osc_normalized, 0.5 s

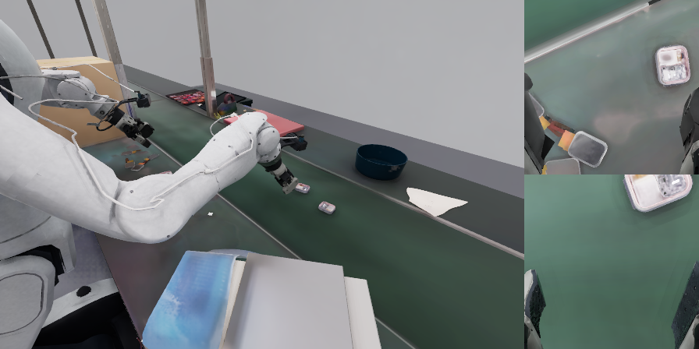R 610 -251 47, 55 8 -83, -9 -98 -15, 90. L 361 187 125, 61 -27 -74, -40 -91 1, 90. Camera 107 -687 484, 58 62 -53, 73 -68 1

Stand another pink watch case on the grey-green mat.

[0.153, -0.085, -0.019, -0.129, 0.013, 0.032, -0.52, 0.000, 0.000, 0.000, 0.000, 0.000, 0.000, -0.51]
